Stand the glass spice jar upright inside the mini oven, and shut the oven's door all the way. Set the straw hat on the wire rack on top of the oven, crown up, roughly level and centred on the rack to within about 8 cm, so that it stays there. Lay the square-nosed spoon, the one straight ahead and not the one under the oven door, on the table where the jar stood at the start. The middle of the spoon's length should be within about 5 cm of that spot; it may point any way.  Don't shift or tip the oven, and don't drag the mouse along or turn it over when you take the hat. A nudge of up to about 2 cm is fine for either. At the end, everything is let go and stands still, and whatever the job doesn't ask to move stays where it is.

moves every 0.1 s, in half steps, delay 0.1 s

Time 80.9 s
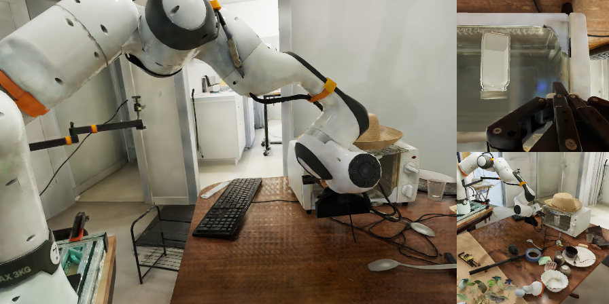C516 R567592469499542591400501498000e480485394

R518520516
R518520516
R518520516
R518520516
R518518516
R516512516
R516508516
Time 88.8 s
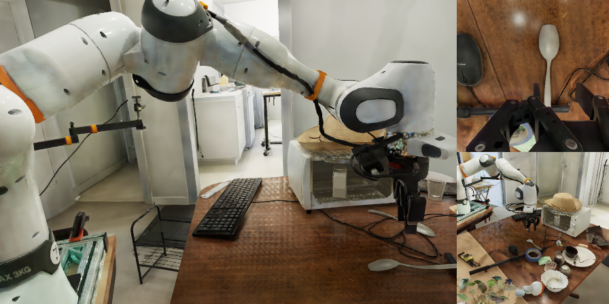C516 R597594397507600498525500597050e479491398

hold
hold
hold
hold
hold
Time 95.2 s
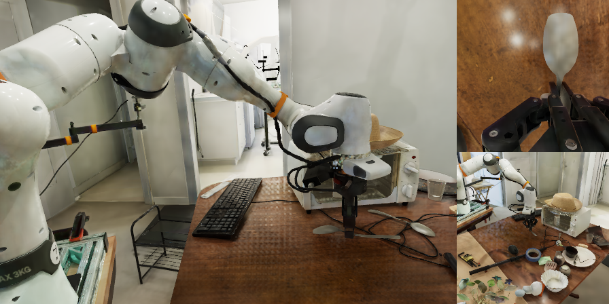C516 R572610417501600498538501593010e465489412

R431494558504520499490
R433496561504522499490
R438496562506522497490
R443496565504522496490
R445498566504520496490
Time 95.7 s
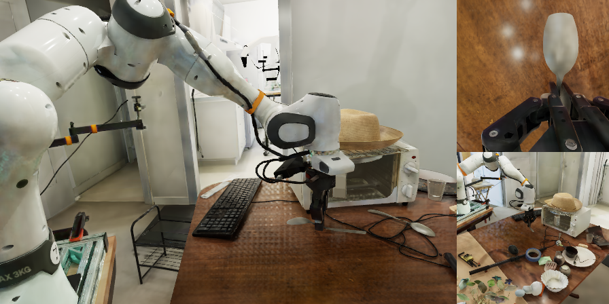C516 R556610428498600499547502588010e455484416

R448498572504520496490
R450498575504520496490
R455498576504520496490
R457498579504520496490e475486506
R460500582504520496490e477490506
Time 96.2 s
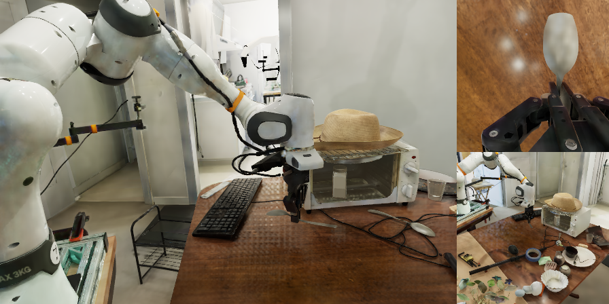C516 R542610443496600500555502583010e446482420

R460500582504520496490
R480498557501516496490
R489510548501512496490
R496520541501510496490
R499526541501510496490
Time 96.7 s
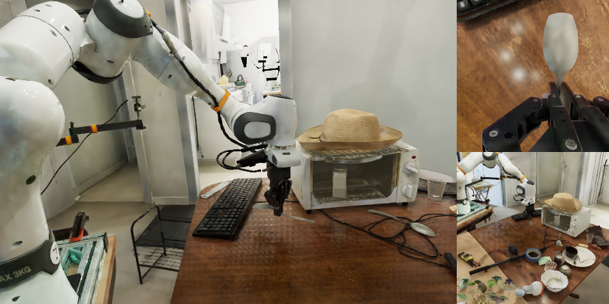C516 R533612453494600501560502580010e442481421

R510522535501508493490
R517526531500508492490
R525530525500506492490
R528536523500506492490
R530538521500504492490
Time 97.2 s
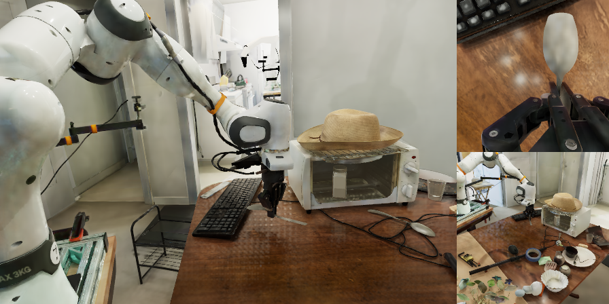C516 R529615457493600502562503578010e441482422

R531538520500504492490
R532536521500506492490
R534534523503506492490
R535530521503506492490
R537528520503506492490
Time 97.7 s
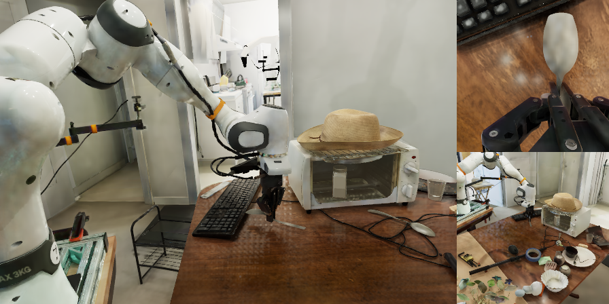C516 R528618457494600501562503579010e441485423

R535524518503506492490
R535520518504506493490
R535518518504506493490
R535516518504506493490
R535516518503504494490
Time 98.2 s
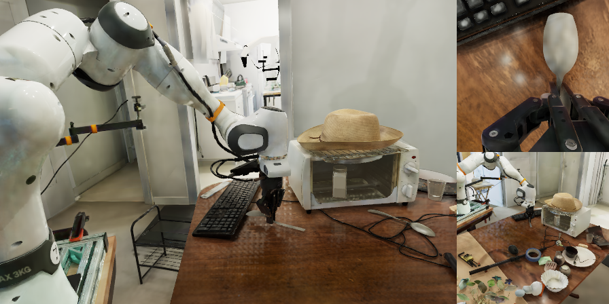C516 R528620457494600501562503578010e442486423

R535516518503504494490
R530516516503504494525
R523512511501504496525
R513506507500502497525
R503502506499500499517
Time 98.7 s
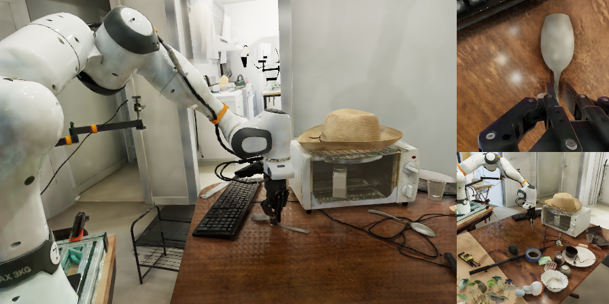C516 R533622459497600502564501577023e444488423

R499498504500500500508
R497496500
R496496496
R496496496
R496496496
R496496496
R496496496
R496496496
R496496496
R496496496
R496496496
R493448493500500500540
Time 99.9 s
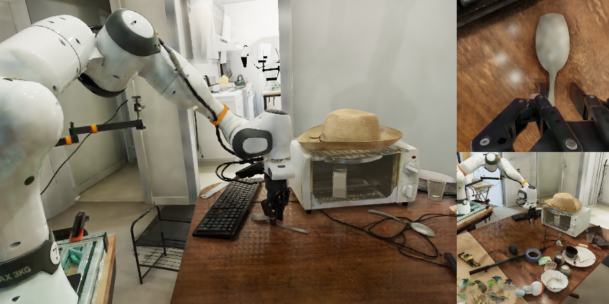C516 R533622460497600502564500577036e443488423

R492400492500500500540
R476360476500498500540
R453340459500498503540
R434338442500498506533
R422344431499498507524
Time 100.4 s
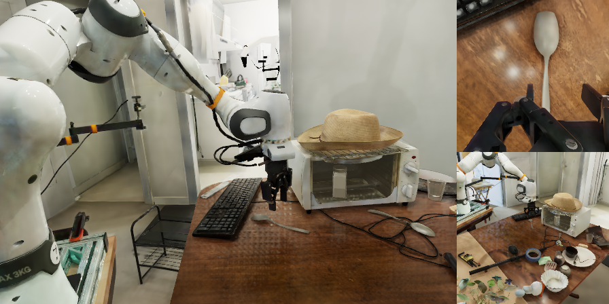C516 R534605458501600503564498577069e439479421

R432390443500498508515e458382435
R445436462500498508506e477418449
R460472477499500507500
R477492486
R486498494
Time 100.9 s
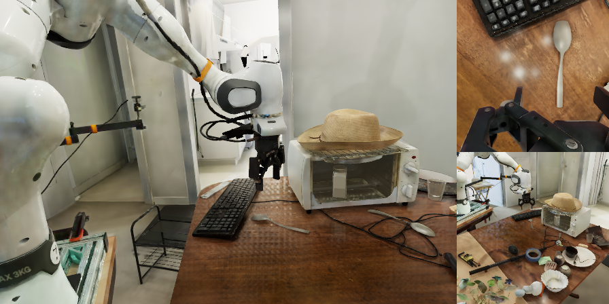C516 R527588450498600503564499577088e432462413

R490498499
R492496500
R493496501
R496496501
R499496501
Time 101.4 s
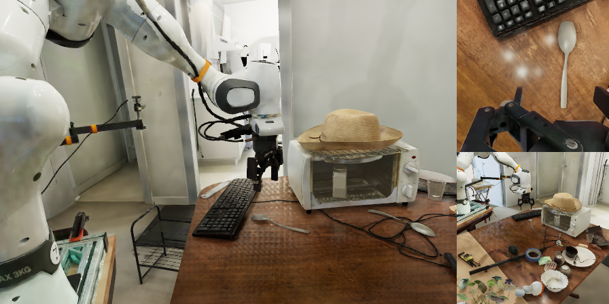C516 R525588450497600501564501577088e431461413

hold
hold
hold
hold
hold
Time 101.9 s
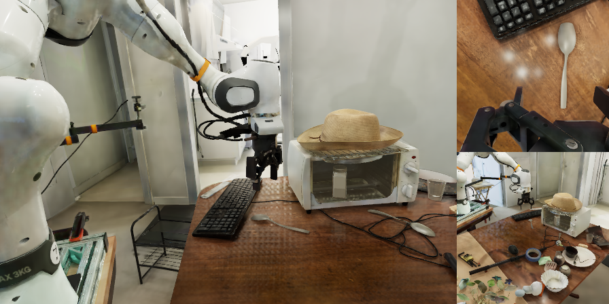C516 R525588450497600502564500577088e431461413

hold
hold
hold
hold
hold
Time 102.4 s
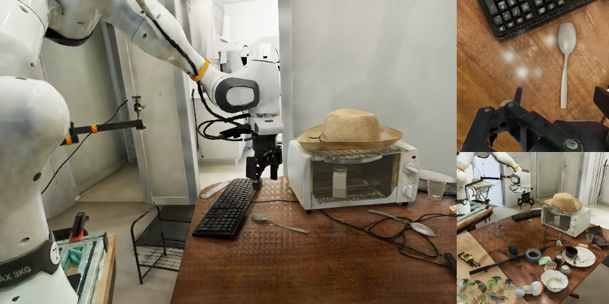C516 R525588450497600502564500577088e431461413

hold
hold
hold
hold
hold
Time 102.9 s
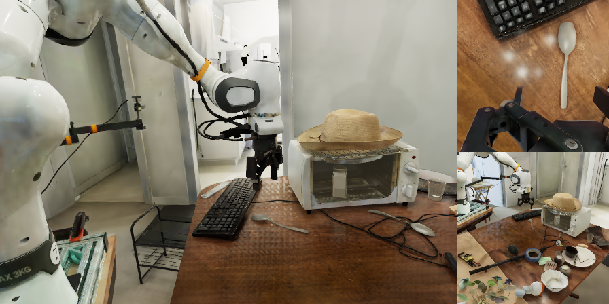C516 R525588450497600502564500577088e431461413

done
